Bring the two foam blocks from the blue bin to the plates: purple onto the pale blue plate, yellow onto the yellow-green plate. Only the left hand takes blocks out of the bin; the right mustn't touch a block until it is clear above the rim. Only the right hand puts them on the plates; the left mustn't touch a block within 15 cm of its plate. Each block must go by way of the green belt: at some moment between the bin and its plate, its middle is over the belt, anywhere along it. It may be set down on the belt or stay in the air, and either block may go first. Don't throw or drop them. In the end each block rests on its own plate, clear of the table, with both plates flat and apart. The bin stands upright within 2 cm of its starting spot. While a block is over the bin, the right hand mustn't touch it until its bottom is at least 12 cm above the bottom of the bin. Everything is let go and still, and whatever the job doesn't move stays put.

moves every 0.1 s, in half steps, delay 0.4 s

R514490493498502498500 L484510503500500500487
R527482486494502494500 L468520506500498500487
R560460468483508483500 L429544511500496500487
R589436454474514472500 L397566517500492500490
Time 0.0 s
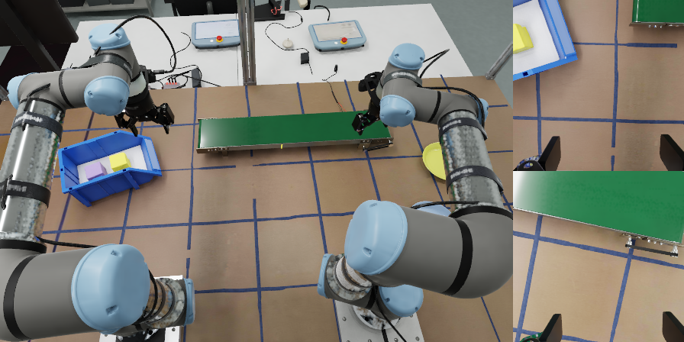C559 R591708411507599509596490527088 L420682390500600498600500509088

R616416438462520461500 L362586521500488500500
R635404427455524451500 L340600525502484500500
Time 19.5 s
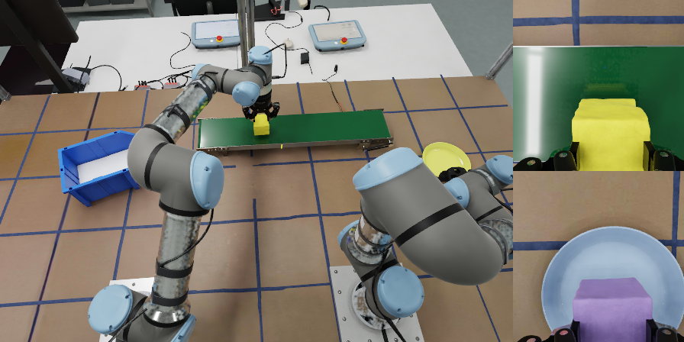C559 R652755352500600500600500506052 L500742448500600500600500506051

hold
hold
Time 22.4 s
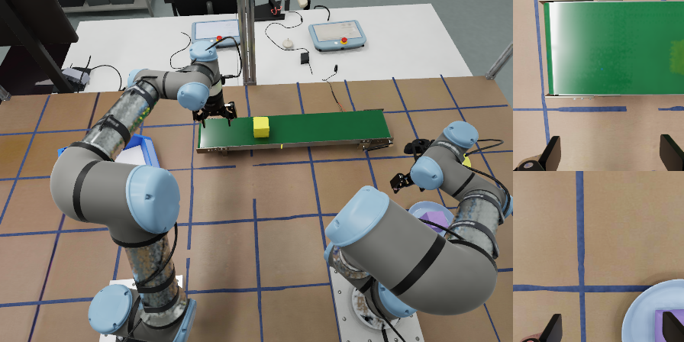C559 R618741374499600500600501506088 L454721425500600499600500506087

R289474626 L398480443
R289476626 L432484461
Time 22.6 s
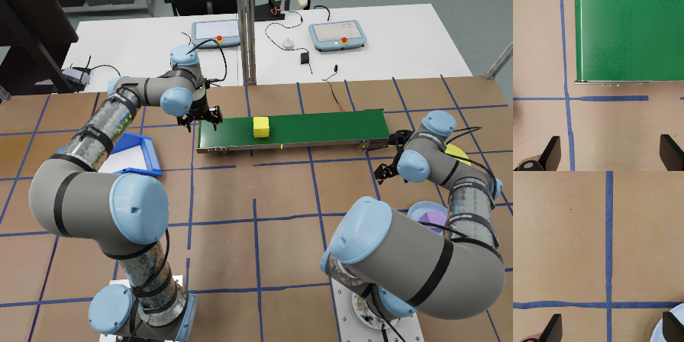C559 R606740382499600500600501506088 L442719419500600499600500506087

R289476626 L459488477
R289476626 L479490487
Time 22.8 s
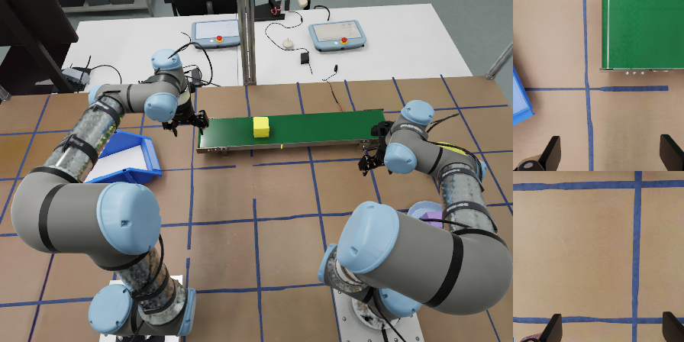C559 R593738390499600500600501506088 L432718414500600499600500506087

R289476626 L490492493
R291476626 L494494496
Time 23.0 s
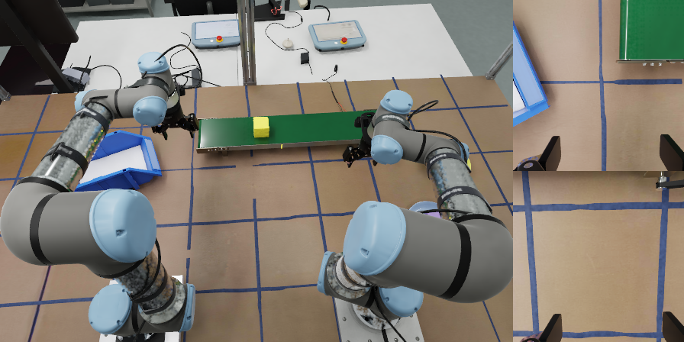C559 R581736398499600500600501506088 L427717411500600499600500506087

R291476626 L498494498
R291478628 L498494498
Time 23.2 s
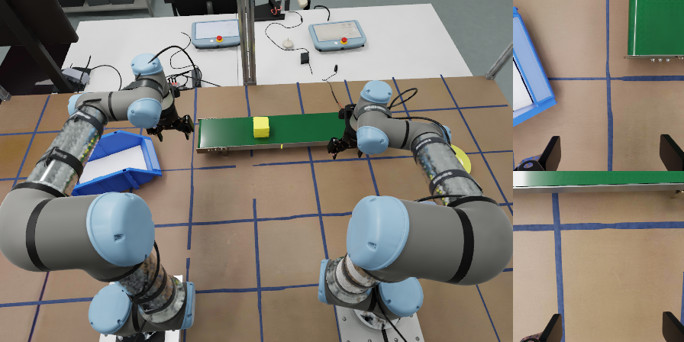C559 R569735405499600500600501506088 L424717410500600500600500506087

R291478628500502500500 L500496500
R291478626
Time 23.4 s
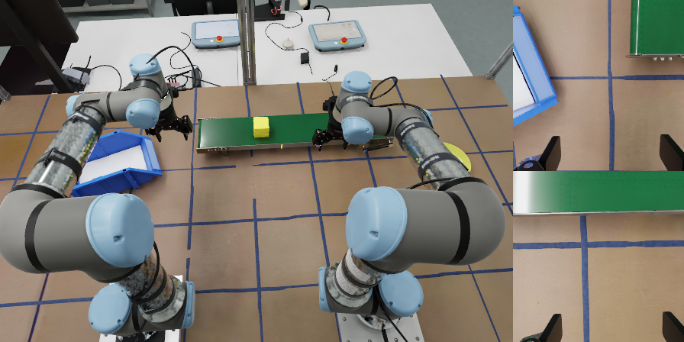C559 R556733413499600500600501506088 L424717410500600500600500506087

R291478626
R306480615
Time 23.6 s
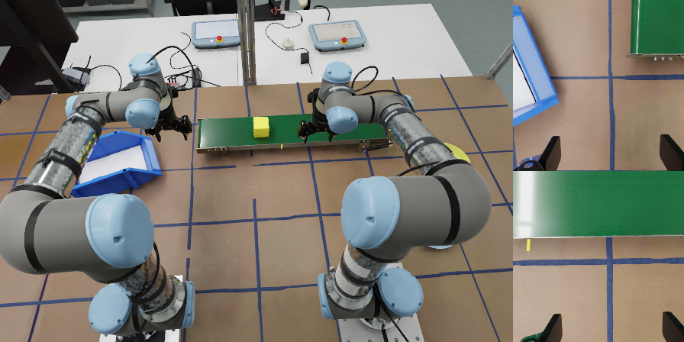C559 R544732421499600500600501506088 L424716410500600500600500506087

R321482606
R356486585
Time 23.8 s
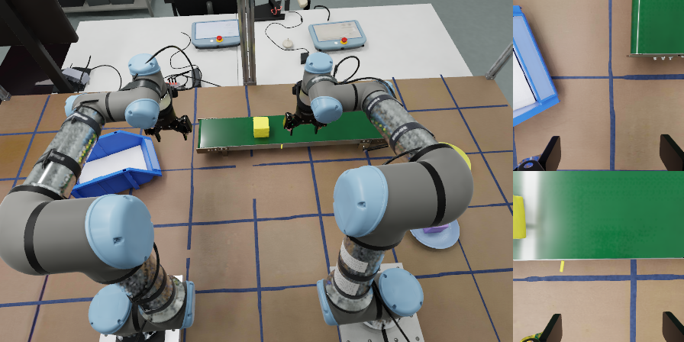C559 R532730429499600500600501506088 L424716409500600500600500506087

R387490567
R425494543
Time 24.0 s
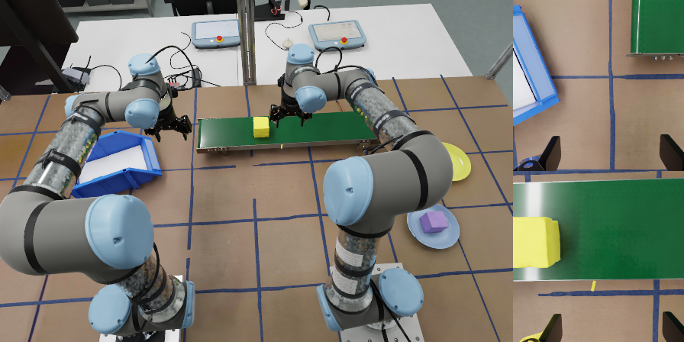C559 R519729436499600500600501505088 L424716409500600500600500506087

R454498527
R475500514
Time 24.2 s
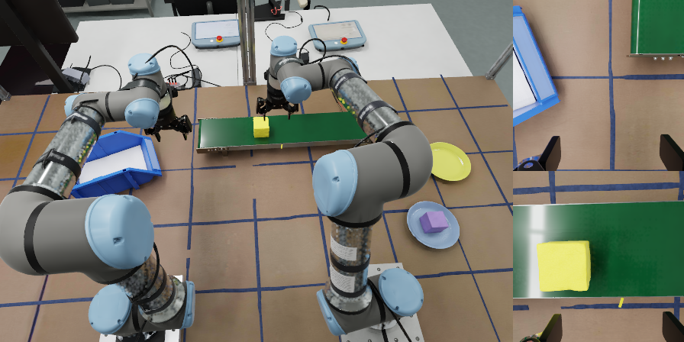C559 R509728443499600500600501505088 L424716409500600500600500506087

R487502507
R494502504
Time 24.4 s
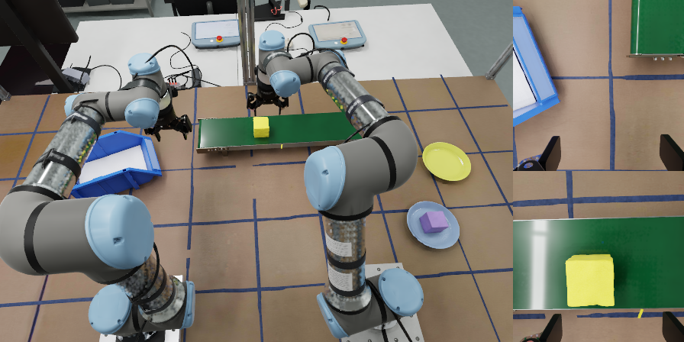C559 R503727446499600500600501505088 L424716410500600500600500506087

hold
hold
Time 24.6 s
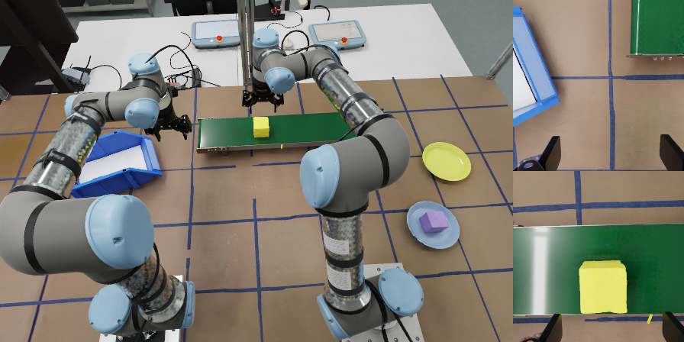C559 R500727448499600500600501505088 L424716410500600500600500506087

hold
hold
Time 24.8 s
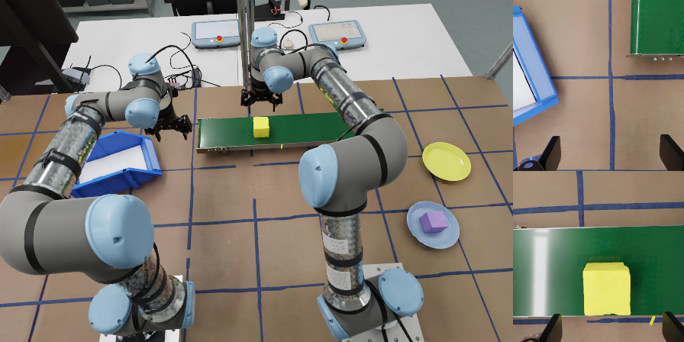C559 R500727448499600500600501505088 L424716410500600500600500506087

hold
R500518500
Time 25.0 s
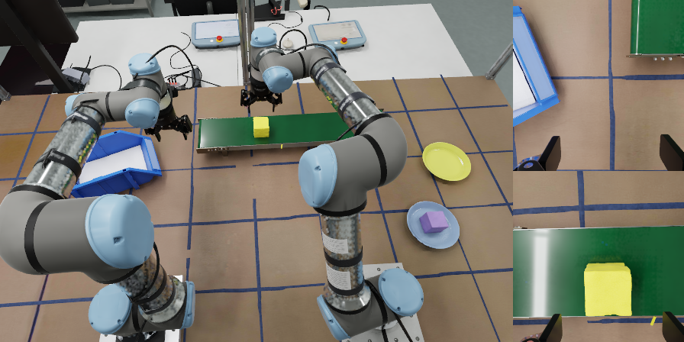C559 R500727448499600500600501505088 L424716410500600500600500506087

R500536502
R498572502
R498604502
R498614502
R498614500
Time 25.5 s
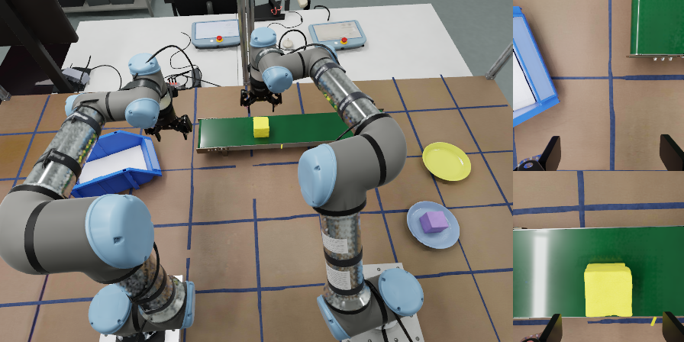C559 R500728448499600500600501505088 L424716410500600500600500506087

R498594500
R500574500
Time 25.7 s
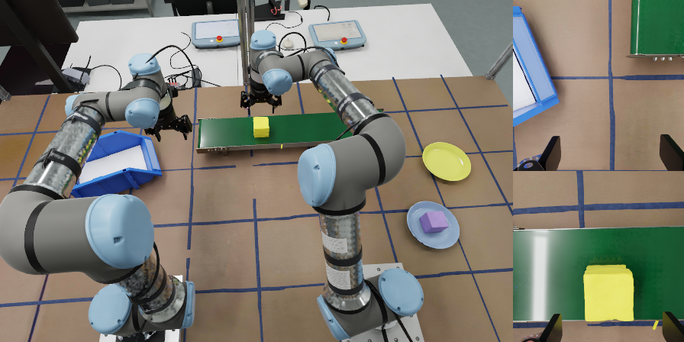C559 R499732448499600500600501505088 L424716410500600500600500506087

R500548500500500500460
R500526500500500500460
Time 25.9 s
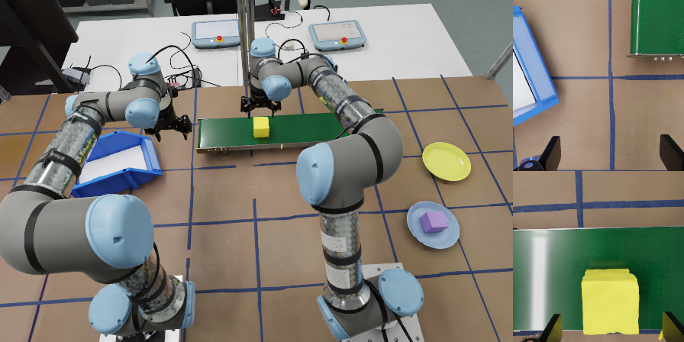C559 R499741449499600500600501505088 L424716410500600500600500506087

R500512498500500500460
R500506498
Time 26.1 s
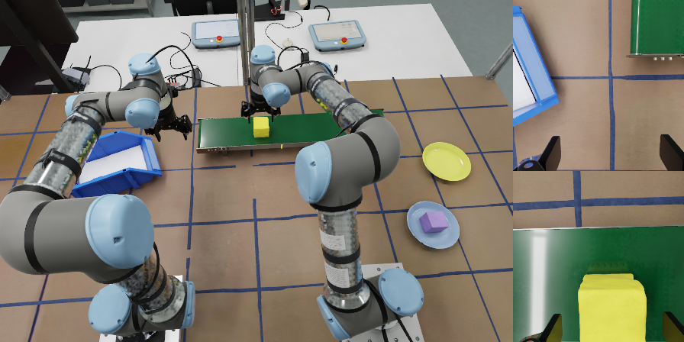C559 R499745449499600500600501505088 L424716410500600500600500506087

R500502498500500500460
R500502498500500500460
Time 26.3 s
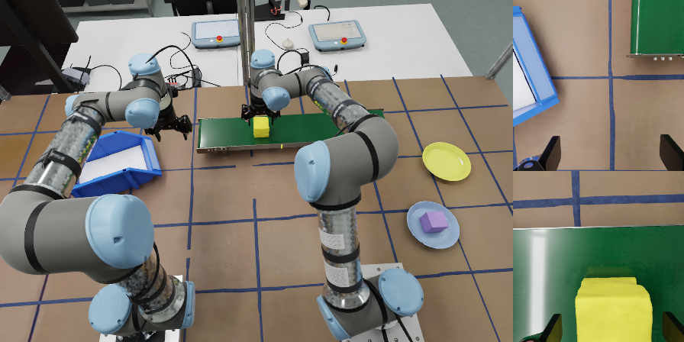C559 R499747449499600500600501505088 L424716410500600500600500506087

R500502500500500500460
R500500500500500500460
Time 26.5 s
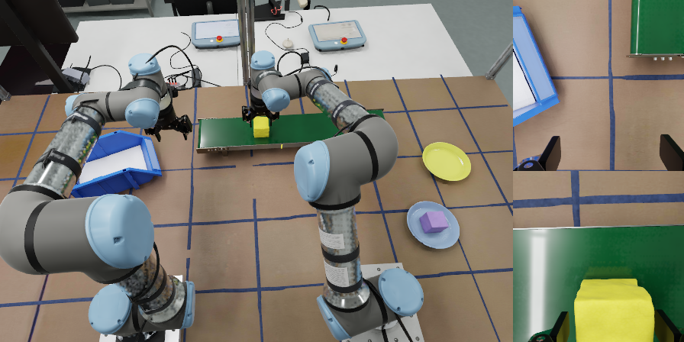C559 R499748449499600500600501505063 L424716410500600500600500506087

R500500500500500500460
R502478500
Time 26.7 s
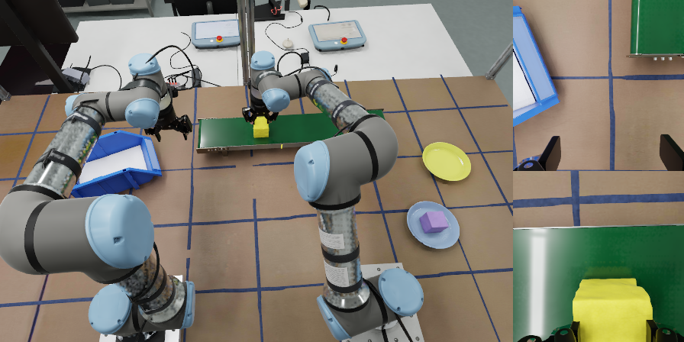C559 R499748449499600500600501505052 L424716410500600500600500506087

R506456498
R538422495
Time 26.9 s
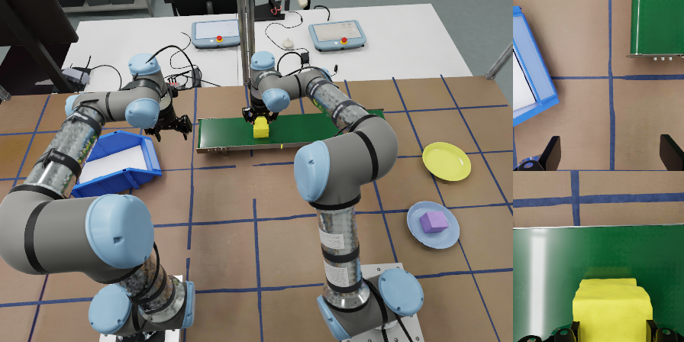C559 R499748448499600500600501505052 L424716410500600500600500506087

R569390491
R623398482
R668418475
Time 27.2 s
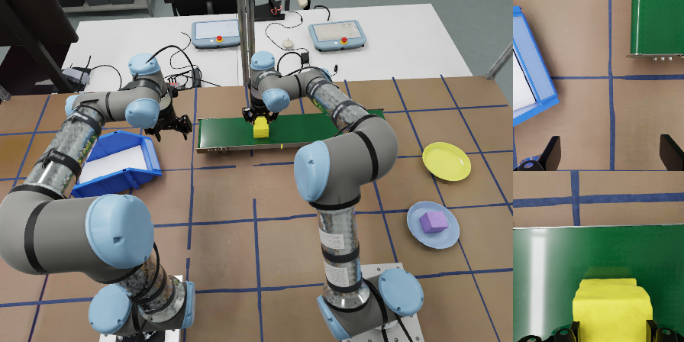C559 R499748448500600500600500505052 L424716410500600500600500506087

R701450467
R721474463
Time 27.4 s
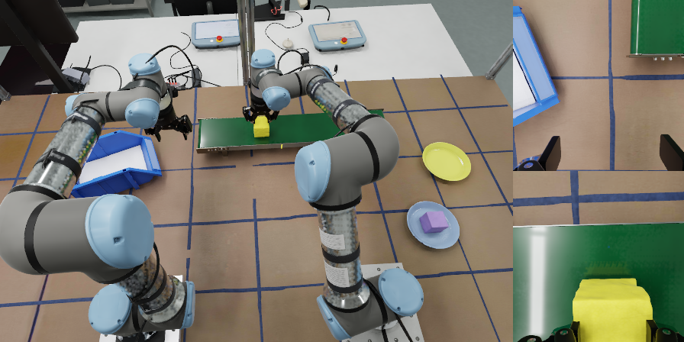C559 R501743448500600500600500505052 L424716410500600500600500506087

R731488461
R735496461
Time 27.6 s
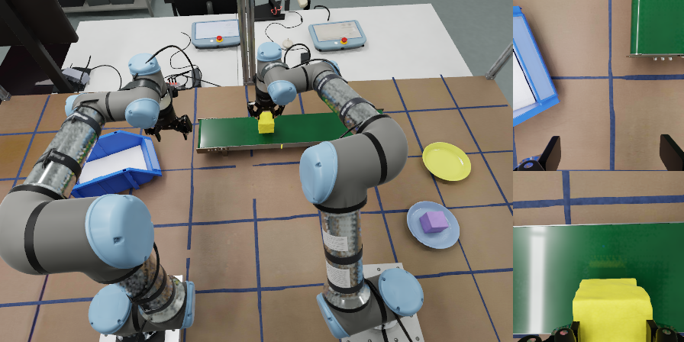C559 R509737447500600500600500505052 L424716410500600500600500506087

R737502460
R739504460
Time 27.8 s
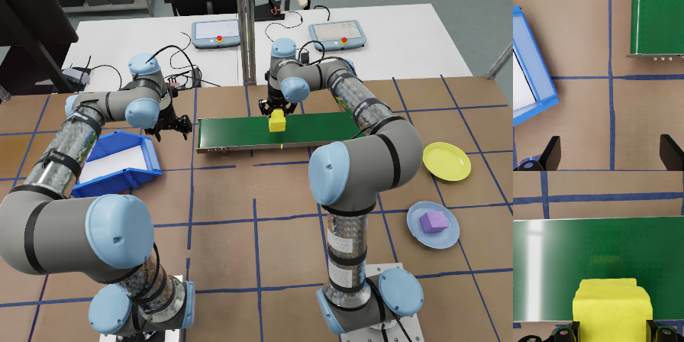C559 R521734445500600500600500505052 L424716410500600500600500506087

R739504460
R739506460
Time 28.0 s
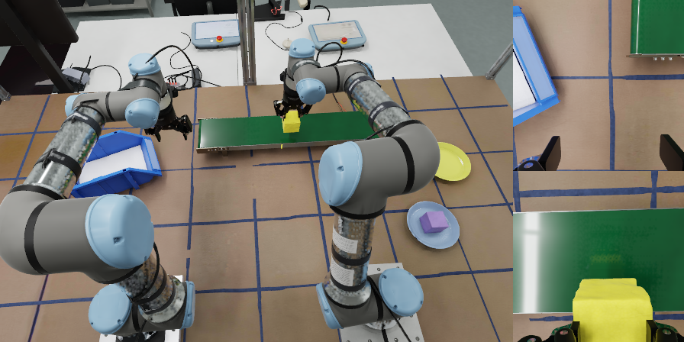C559 R535734443500600500600500505052 L424716410500600500600500506087

R739506460
R739506460
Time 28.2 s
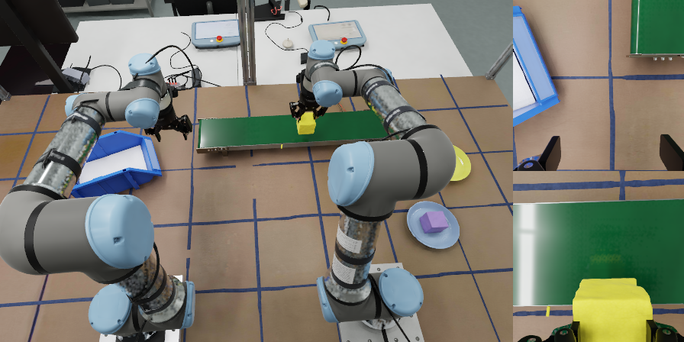C559 R550734441499600500600501505052 L424716410500600500600500506087

R739506460
R739506460
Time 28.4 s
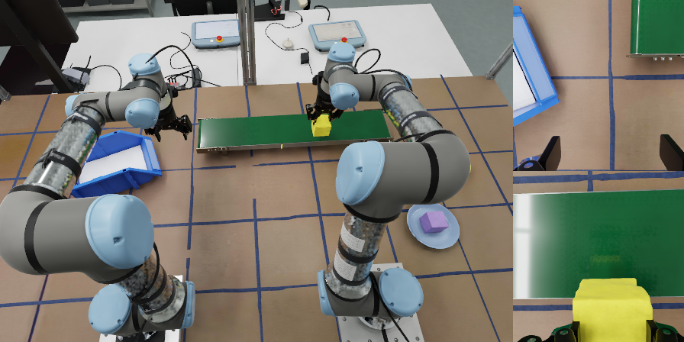C559 R564735438499600500600501505052 L424716410500600500600500506087

R741504460
R741504460
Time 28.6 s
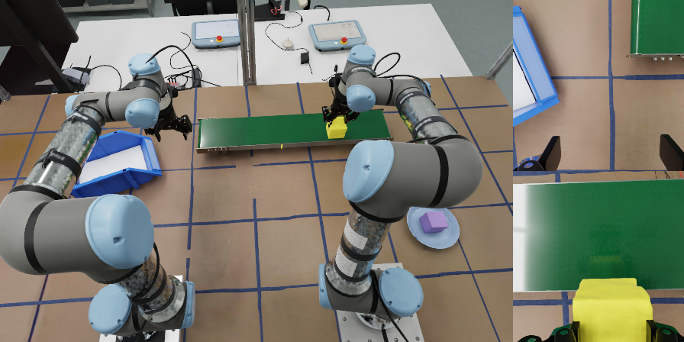C559 R578736436499600500600501505052 L424716410500600500600500506087

R741504460
R741506460
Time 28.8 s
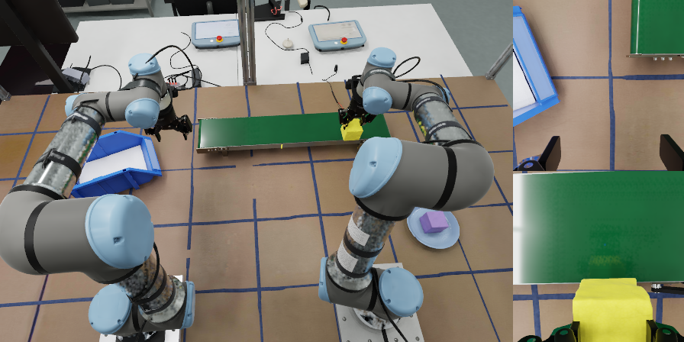C559 R593736434499600500600501505052 L424716410500600500600500506087

R741508460
R741508460
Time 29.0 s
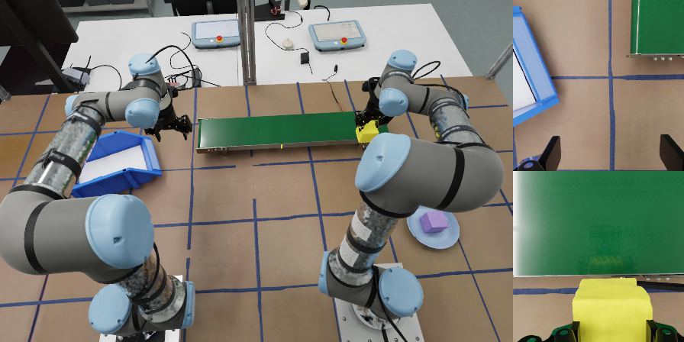C559 R607737431499600500600501505052 L424716410500600500600500506087

R741508460
R741508458
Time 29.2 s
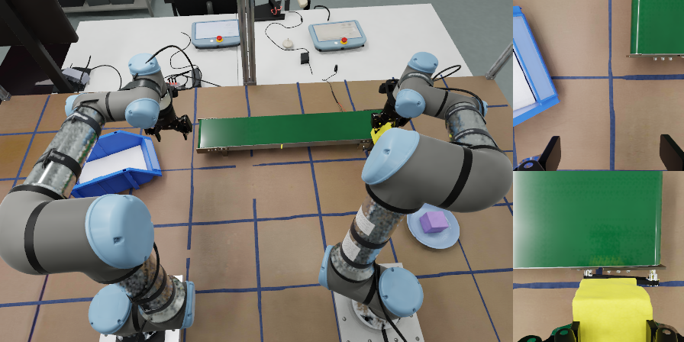C559 R621737429499600500600501505052 L424716410500600500600500506087

R739520460
R735532459
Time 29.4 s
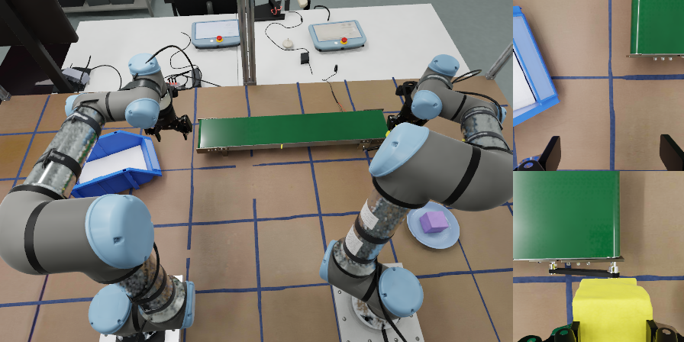C559 R636738427499600500600501505052 L424716410500600500600500506087

R699562465
R662590473
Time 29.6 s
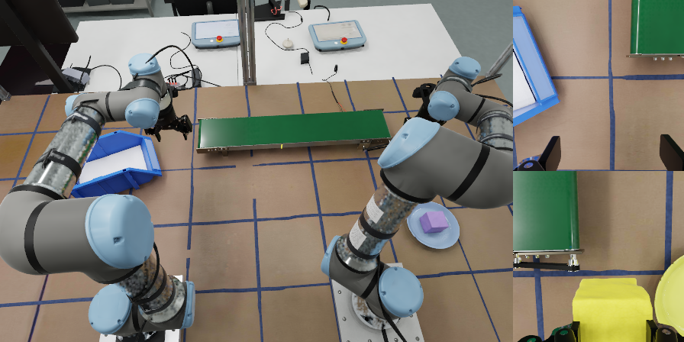C559 R650738425499600500600501505052 L424716410500600500600500506087

R611594481
R571590489
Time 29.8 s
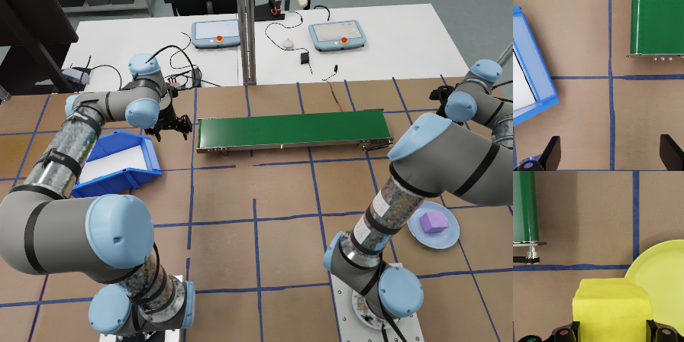C559 R664739422499600500600501505052 L424716410500600500600500506087

R541564493
R520542495
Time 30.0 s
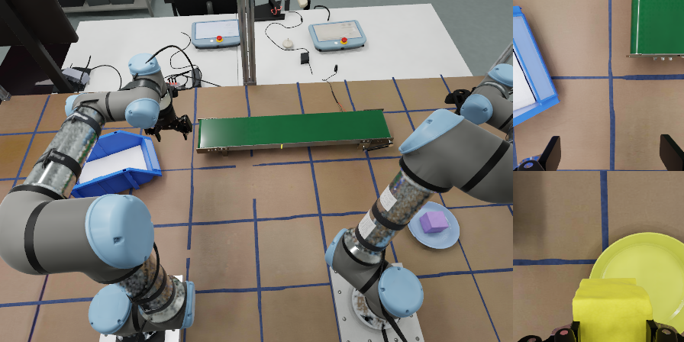C559 R676743420499600500600501505052 L424716410500600500600500506087

R510524497
R506512498
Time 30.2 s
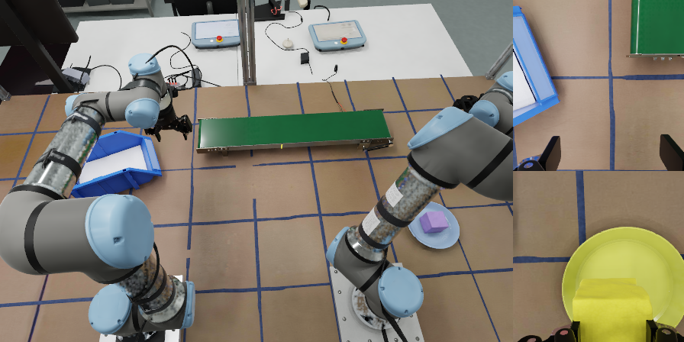C559 R682749419499600500600501505052 L424716410500600500600500506087

R504504500
hold
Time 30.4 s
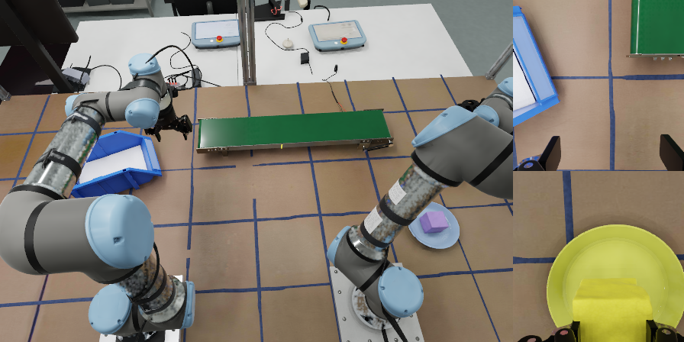C559 R684753419499600500600501505052 L424716410500600500600500506087

hold
R500494500
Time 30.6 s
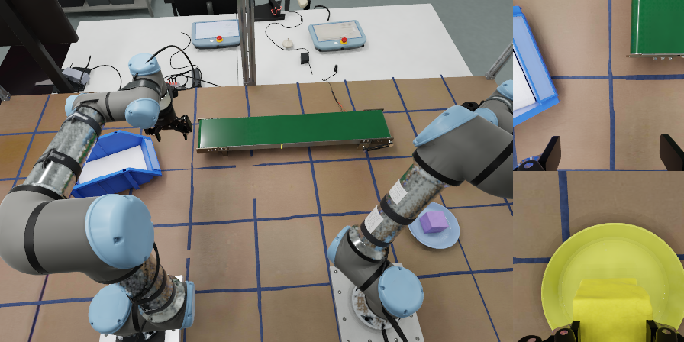C559 R685755419499600500600501505052 L424716410500600500600500506087

R498494500
R498494500
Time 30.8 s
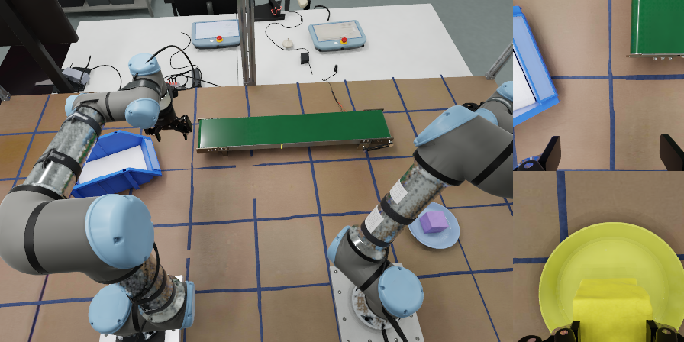C559 R685755419499600500600501505052 L424716410500600500600500506087

R498494500
R500494502
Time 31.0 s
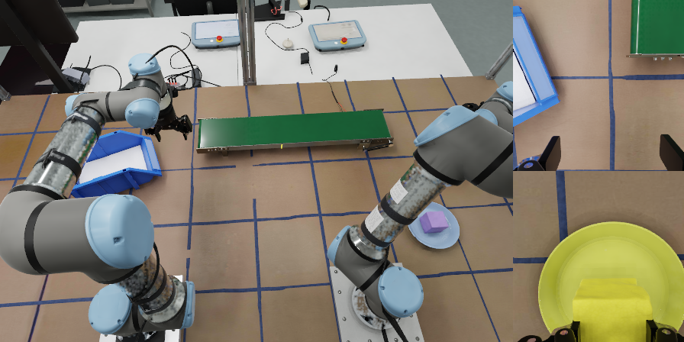C559 R685755419499600500600501505052 L424716410500600500600500506087

R500496502
hold
hold
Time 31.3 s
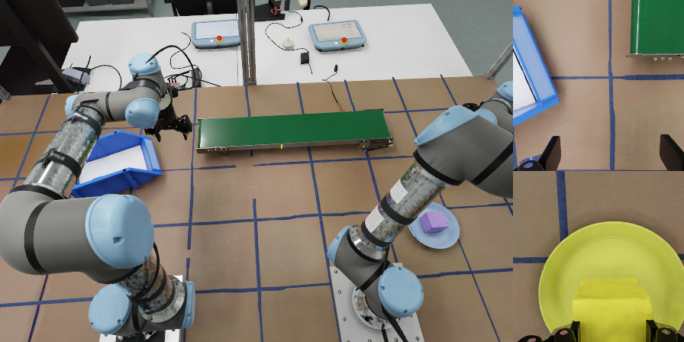C559 R685755419499600500600501505052 L424716410500600500600500506087

hold
hold
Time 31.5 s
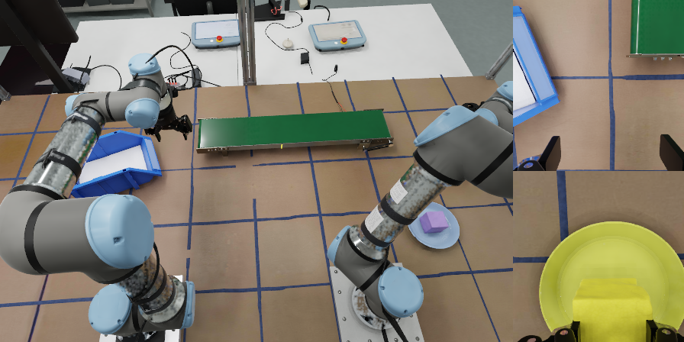C559 R685755419499600500600501505052 L424716410500600500600500506087

R502516500
R504530500
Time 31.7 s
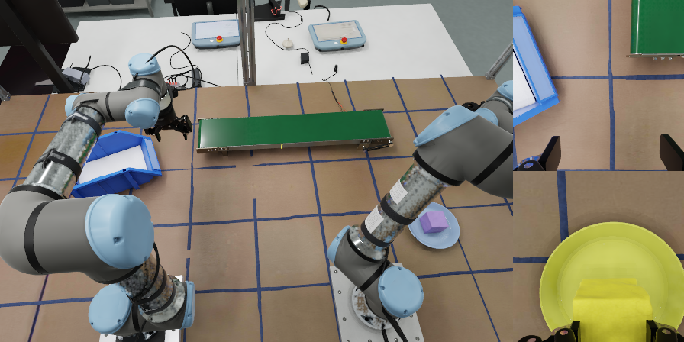C559 R685754419499600500600501505052 L424716410500600500600500506087

R504548500
R504564498
R504562498
R504556498
R502542496
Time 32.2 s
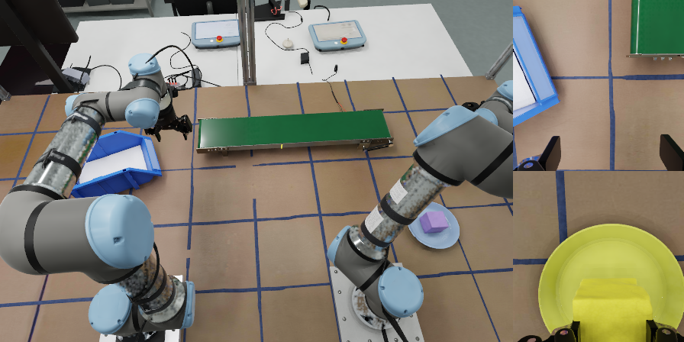C559 R685756419500600501600500505052 L424716410500600500600500506087

R502530496
R500520496498500500536
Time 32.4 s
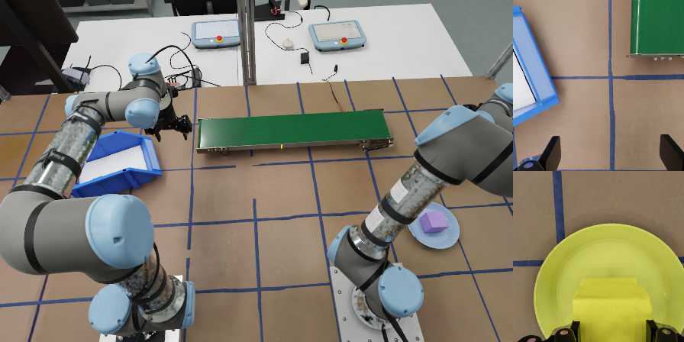C559 R685759419500600501600500505052 L424716410500600500600500506087

R500512496498500500536
R500488496498500500536
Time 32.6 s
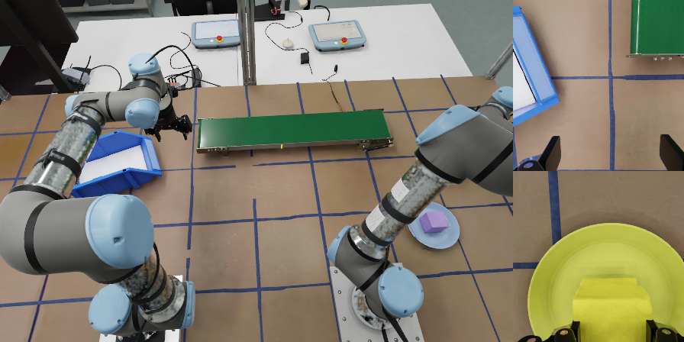C559 R686762419500600501600500505052 L424716410500600500600500506087

R498464498500500500536
R496414494500500502534
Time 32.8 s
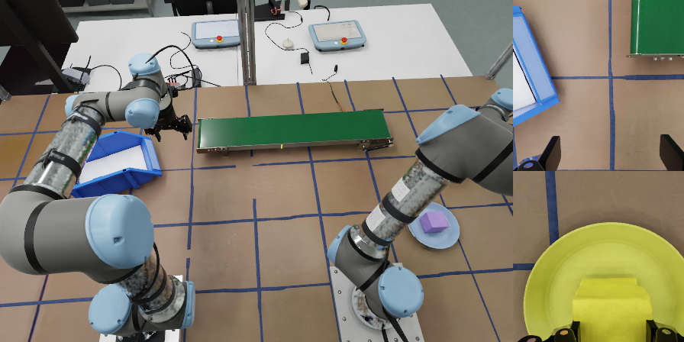C559 R686763419500600501600500505052 L424716410500600500600500506087

R495366492500500500519
R484330467
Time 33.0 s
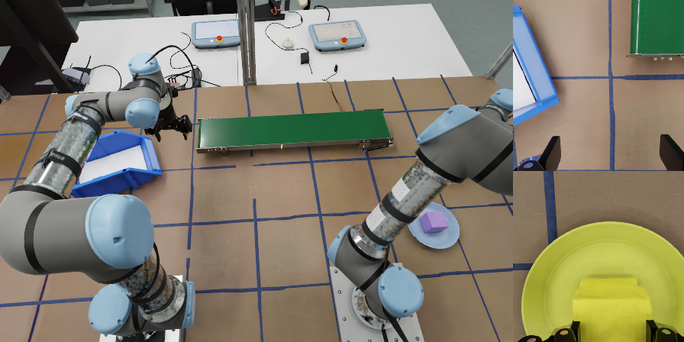C559 R686763419500600500600500505054 L424716410500600500600500506087

R474308444
R458306411
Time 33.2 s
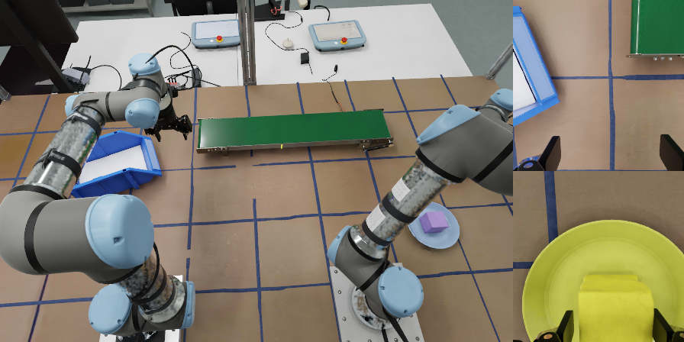C559 R686762419500600500600500505084 L424716410500600500600500506087

R445310386
R435320367
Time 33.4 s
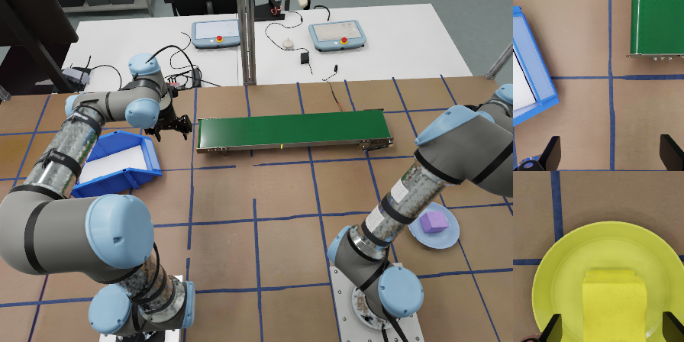C559 R685753418500600500600500505088 L424716410500600500600500506087

R429328355
R431344361
